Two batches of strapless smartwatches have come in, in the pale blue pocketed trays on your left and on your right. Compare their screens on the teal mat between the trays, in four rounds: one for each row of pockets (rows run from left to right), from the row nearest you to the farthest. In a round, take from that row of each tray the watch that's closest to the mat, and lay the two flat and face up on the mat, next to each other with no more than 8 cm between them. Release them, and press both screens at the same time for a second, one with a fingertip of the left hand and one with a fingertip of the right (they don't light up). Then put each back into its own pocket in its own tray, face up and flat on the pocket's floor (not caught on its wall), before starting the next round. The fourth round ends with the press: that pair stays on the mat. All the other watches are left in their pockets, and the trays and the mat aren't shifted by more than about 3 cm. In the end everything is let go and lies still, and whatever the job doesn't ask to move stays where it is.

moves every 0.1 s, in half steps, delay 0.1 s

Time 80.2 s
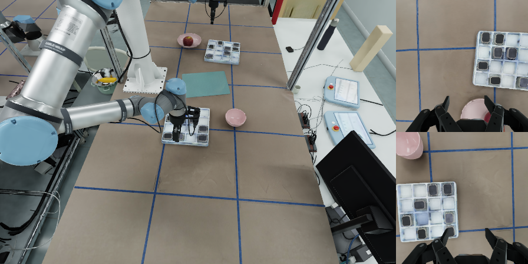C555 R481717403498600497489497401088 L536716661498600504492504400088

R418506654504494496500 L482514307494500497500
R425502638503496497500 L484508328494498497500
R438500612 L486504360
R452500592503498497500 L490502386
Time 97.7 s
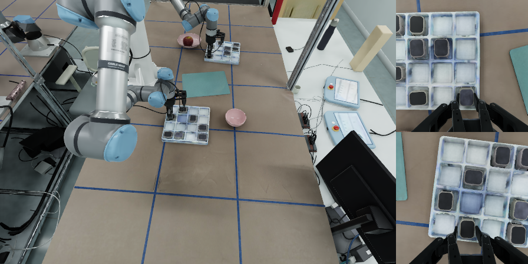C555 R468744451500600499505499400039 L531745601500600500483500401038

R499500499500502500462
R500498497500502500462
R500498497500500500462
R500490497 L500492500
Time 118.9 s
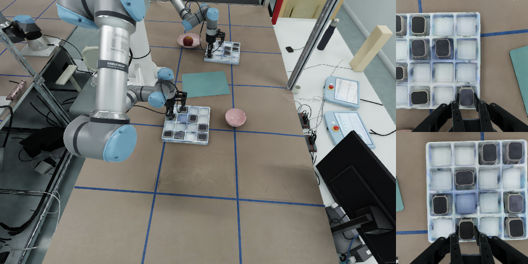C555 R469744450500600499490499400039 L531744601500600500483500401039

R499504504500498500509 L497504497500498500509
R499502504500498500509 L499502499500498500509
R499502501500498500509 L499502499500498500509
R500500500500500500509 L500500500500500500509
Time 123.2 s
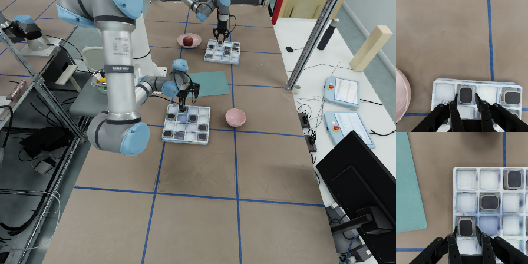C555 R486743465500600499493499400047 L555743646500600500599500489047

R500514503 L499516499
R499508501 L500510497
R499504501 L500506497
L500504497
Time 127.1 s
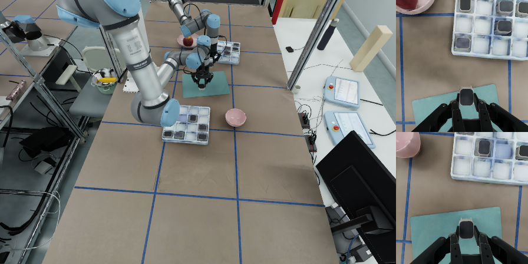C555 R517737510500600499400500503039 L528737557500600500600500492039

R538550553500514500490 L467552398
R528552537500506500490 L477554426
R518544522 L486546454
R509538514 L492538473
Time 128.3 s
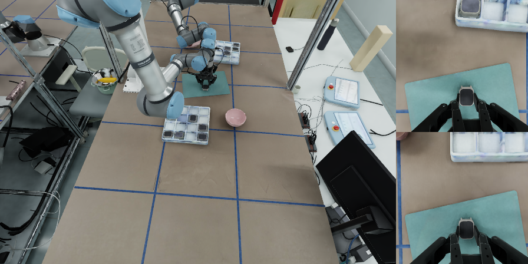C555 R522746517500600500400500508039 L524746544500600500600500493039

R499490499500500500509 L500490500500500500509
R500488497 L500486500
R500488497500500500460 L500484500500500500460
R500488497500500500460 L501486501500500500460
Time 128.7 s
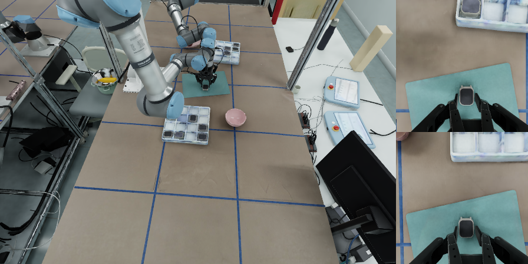C555 R522745517500600500400500508047 L524746543500600500600500493047

R501490496500500500460 L501488501500500500460
R501494496 L503490503
R503496494499502501462 L503492503500500500461
R503498494499502501476 L504494501500500500476
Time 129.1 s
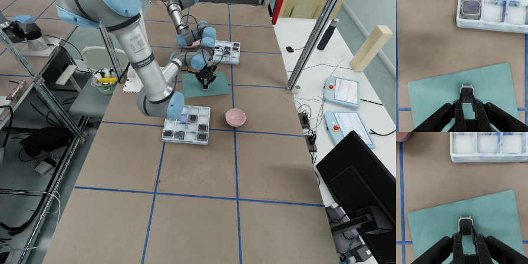C555 R522744518500600500400500508010 L523745543500600500600501493009

R503498494499502501491 L506496503500500500491
R501498496500500500493 L503496503500500500493
R501500499 L503498503
hold
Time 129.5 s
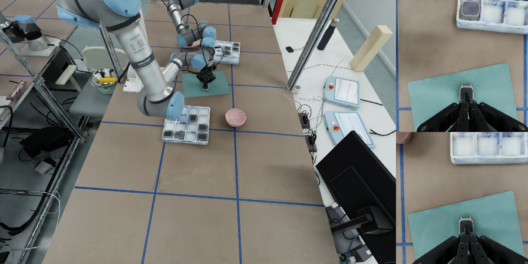C555 R522744517500600500400500508000 L524744543500600500600501493000

hold
hold
hold
hold
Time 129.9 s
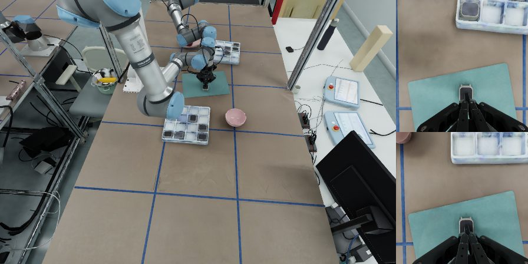C555 R522744517500600500400500508000 L524744544500600500600500493000

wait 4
R497504500 L499504499
R497504500 L499506499
R499506501 L499508499
R499506501 L499506499
R500506500 L499506499
R500504500 L499504499
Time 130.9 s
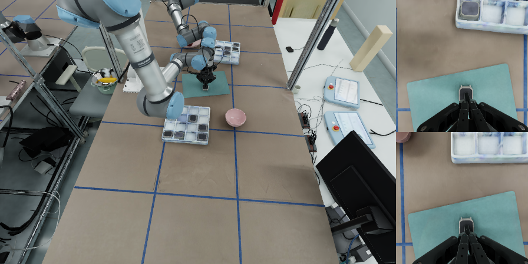C555 R522745517500600500400500508000 L524745544500600500600500493000

R499504501 L499504499
hold
hold
hold
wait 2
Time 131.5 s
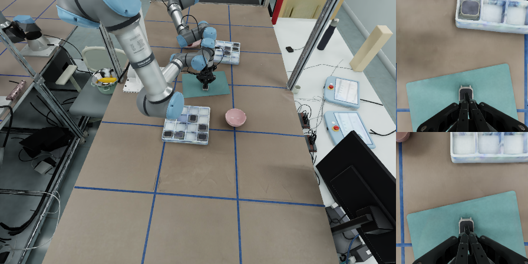C555 R522745517500600500400500508000 L524745544500600500600500493000

hold
hold
hold
hold
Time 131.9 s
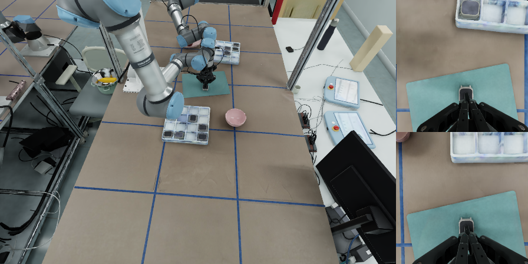C555 R522745517500600500400500508000 L524745544500600500600500493000

hold
hold
hold
hold
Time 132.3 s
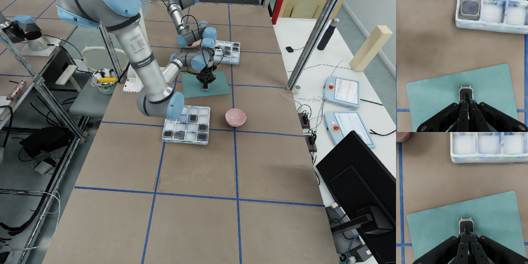C555 R522745517500600500400500508000 L524745544500600500600500493000

hold
R500496500 L499496499
R500492500 L499492499
R500492500500500500522 L499492499500500500522
R500490500500500500522 L499490499500500500522
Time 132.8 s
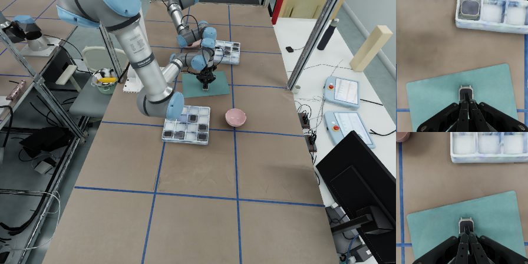C555 R522745517500600500400500508000 L524745544500600500600500493000

R501492501500500500540 L499492499500502500540
R501494501500500500540 L499494499499504499540
R501494501500500500538 L499494499499504499539
R501496501500500500525 L499496499499504499525
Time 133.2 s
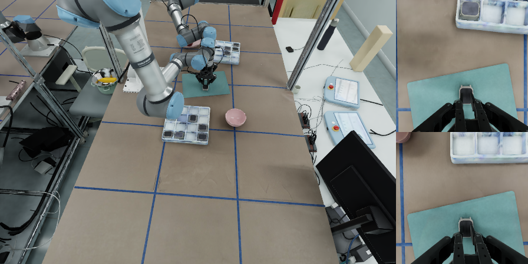C555 R522745517500600500400500508031 L524744544500600500600500492030

R503498503500500500516 L499500499500504500517
R503502503500500500506 L499506499500502500506
R503508503 L500512500
R501516501 L500518500
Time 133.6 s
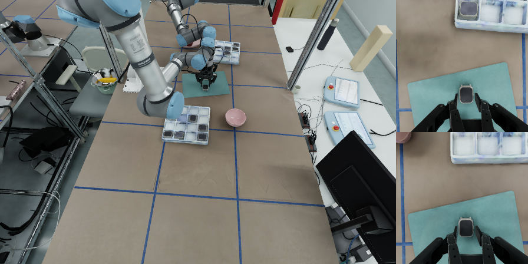C555 R522745517500600500400500508047 L524744543500600500600500490048

R500518500 L500518500
R500516500 L500516500
R499512501 L500512500
R499508501 L500508500
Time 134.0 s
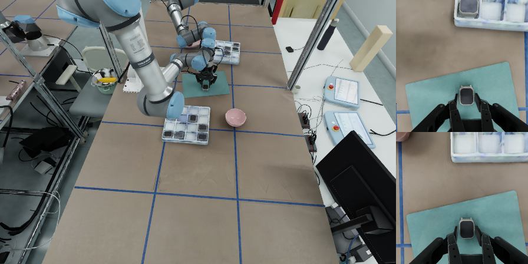C555 R522746517500600500400500508047 L524746543500600500600500490047

R499506501 L500504500
R499504501
R499504501500500500460 L500502500500498500460
R499502501500500500460 L500500500500498500460
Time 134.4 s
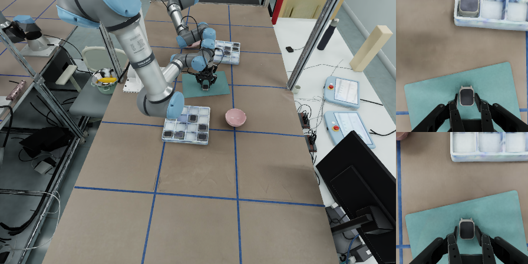C555 R522747517500600500400500508047 L524747544500600500600500490047

R500502500500500500460 L500500500500498500460
hold
R500500500500500500462 L500500500500500500462
R500500500500500500462 L500500500500500500462
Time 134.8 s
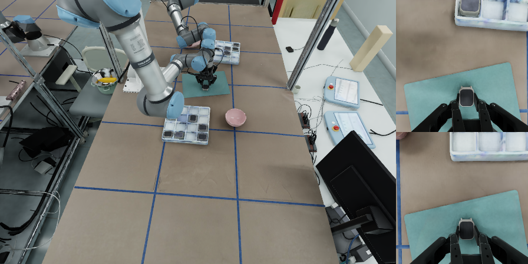C555 R522747517500600500400500508039 L524747544500600500600500491039

R500490500500500500462 L500490500500500500462
R500482500 L500482500
R498466496 L503466506
R496450493 L506450511
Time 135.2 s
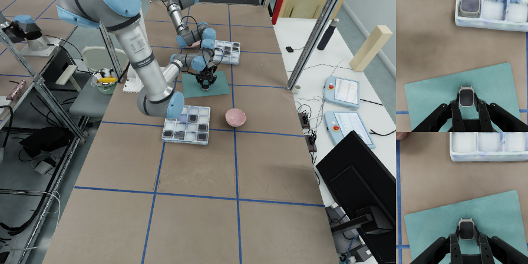C555 R522746517500600500400500508039 L523746543500600500600500491039

R490442479500496500490 L514442538
R481438465500494500490 L522440562
R469450449500482500490 L532450597
R458462433500470500490 L539462625500502500490
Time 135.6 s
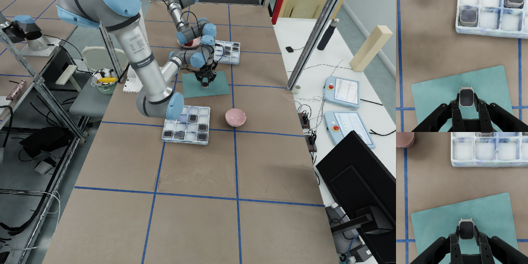C555 R520739515500600500400500506039 L525739548500600500600500491039

R448476418500452500490 L550476657
R439486407500438500490 L556486679500504500490
R431494396500422500490 L564492700500506500490
R423496389500412500490 L567494715500506500490
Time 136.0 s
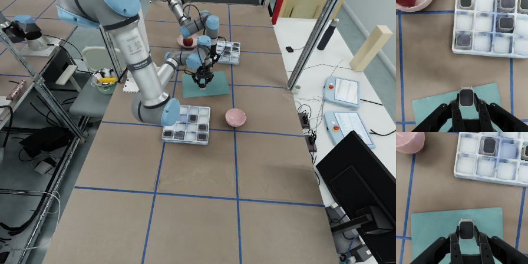C555 R514737506500600500401500485039 L531737567500600500600500490039

R419500382500400500490 L570498729500506500490
R417502378500394500490 L572502736500506500490
R416508376500388500490 L572506738500506500490
R416512376500386500490 L572512738500506500490
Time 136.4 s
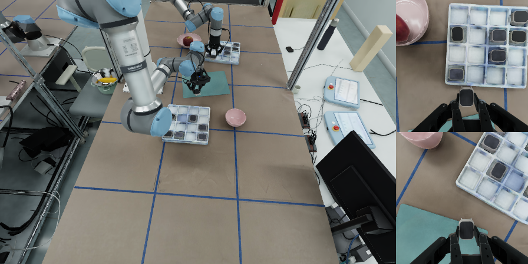C555 R504737492500600500416500446039 L539737594499600500599501488039

R419516382500388500490 L570514731500506500490
R420518386500390500490 L567518726500506500490
R428516396500396500490 L563516710500506500490
R432512403500404500490 L556514694500506500490
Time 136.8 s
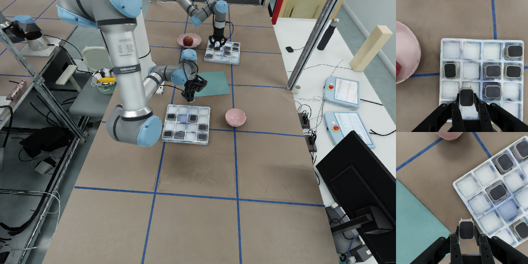C555 R495739478500600500449500414039 L547739621499600500599501485039

R444508417500416500490 L550508666
R451504429500428500490 L542506642
R465500447500448500490 L531502604
R475498463500462500490 L522500576499502499490
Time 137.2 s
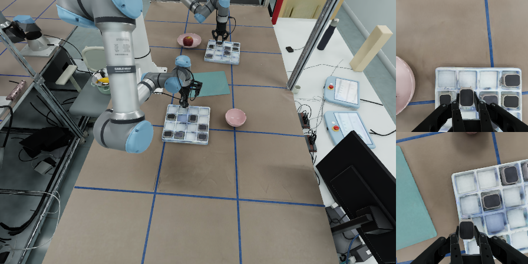C555 R488741468500600500481500402039 L553741640499600500599501483039

R484498476500478500490 L513500548
R491498486500488500490 L508498529
R494498492500494500490 L506498517
R497498494 L505498510
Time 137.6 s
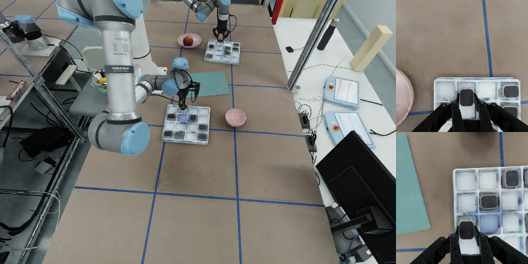C555 R486741466500600500489500401039 L554741645500600500598500483039

R498498496 L503498506
L503498506
L502500504
hold
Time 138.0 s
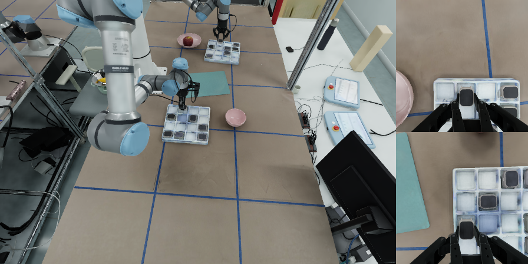C555 R486740465500600500490500400039 L555740645500600499598500483039

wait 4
R500504500 L500504500
R500510500500498500490 L500508500
R500518500 L500516500
R500526500 L499524499
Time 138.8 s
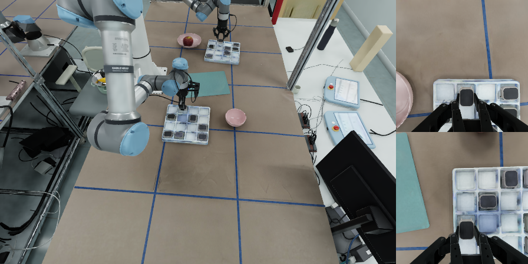C555 R486741465500600500490500400039 L555741646500600500598500483039

R500526500 L499526499
R500526503 L498526496
R500520503 L498520496
R500514503 L498514496
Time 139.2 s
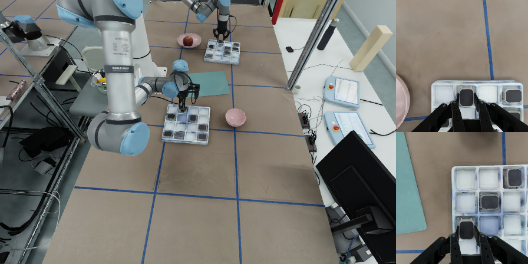C555 R486744465500600500491500400039 L555744646500600500599500483039

R499510501 L498508496
R499506501 L498506496
R499504501500498500514 L498502496501498501514
R499502501500498500509 L497502497501498501509
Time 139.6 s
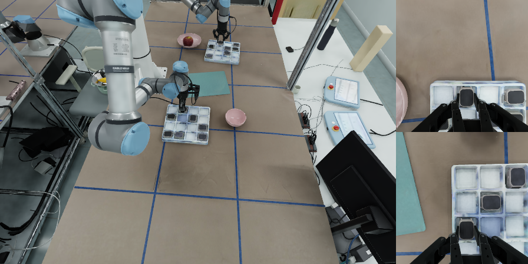C555 R486745465500600500491500400039 L555745646500600500599500483039

R500500500500498500509 L499500499500498500509
R500498500500498500509 L499500501500498500509
R500498500500498500509 L500498500500500500509
hold
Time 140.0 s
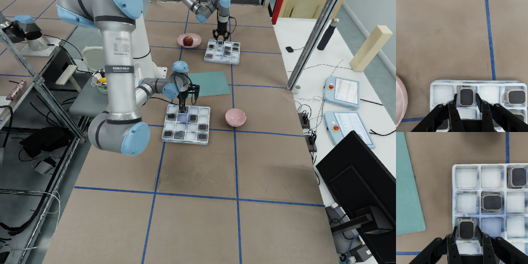C555 R486745465500600500492500400047 L555745646500600500599500484047

hold
hold
R500492500 L501492501
R500486500 L501486501
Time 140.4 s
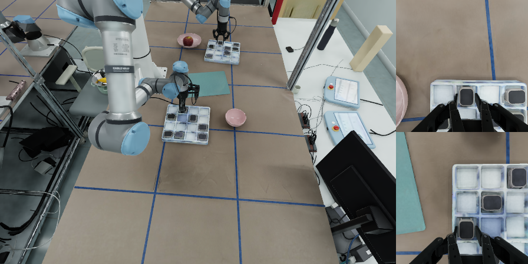C555 R486745465500600500493500400047 L555745645500600500599500483047

R503476497500508500500 L503478497500506500500
R505468494500514500500 L504470493500512500500
R514472483500540500500 L511472474500536500500
R522478474500562500500 L517478456500560500500
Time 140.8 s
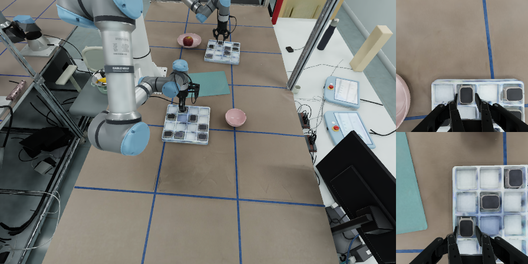C555 R486742465500600500489500401047 L555742645499600500598501480047

R532486464500594500500 L525484430500590500500
R541492454500618500500 L530490410500616500500
R548496446500640500500 L534496394500636500500
R552498439500654500500 L536500383500652500500
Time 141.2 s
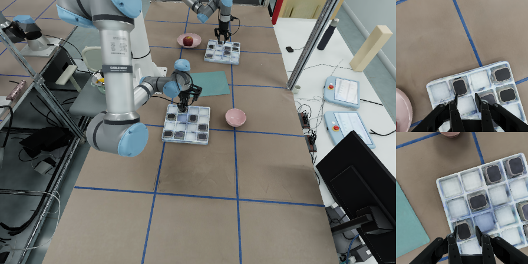C555 R490740461500600500451500413047 L558740636499600500583500444047

R553500438500660500500 L538502379500656500500
R553502438500660500500 L538502379500658500500
R549502442500648500500 L535502387500646500500
R545502446500636500500 L531502397500634500500
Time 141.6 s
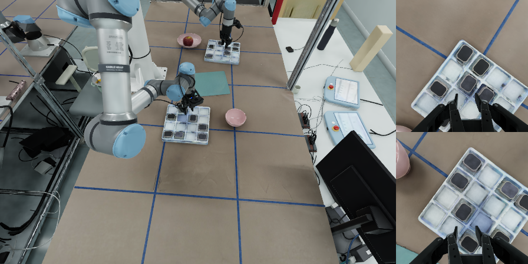C555 R496740454500600500408500461047 L562740622500600500532500405047

R536502457500606500500 L525502419500604500500
R529502467500580500500 L518502440500578500500
R518502478500550500500 L512502461500550500500
R511502486500530500500 L506502476500528500500
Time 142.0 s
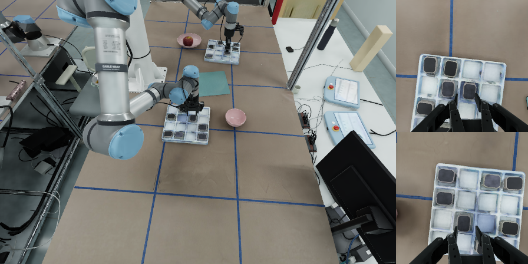C555 R500740449500600500400500503047 L565740613500600500490500401047

R505502491500516500500 L504502487500514500500
R503502494500508500500 L501502493500506500500
R501502496
R501502496
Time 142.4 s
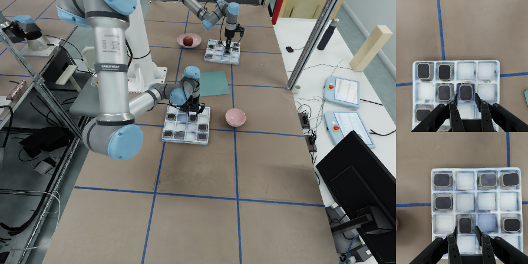C555 R501740448500600500400500509047 L565740612500600500484500401047

hold
hold
hold
hold
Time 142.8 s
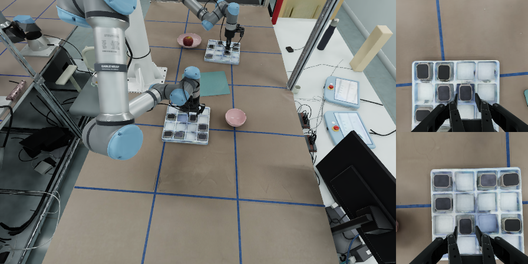C555 R501740448500600500400500510047 L565741611500600500484500401047

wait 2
R501502501 L501504501
R503508500 L504508501
R503516500500498500500 L503516503
R501522501 L503522500
R502524504 L501524501
R500524503 L500524500
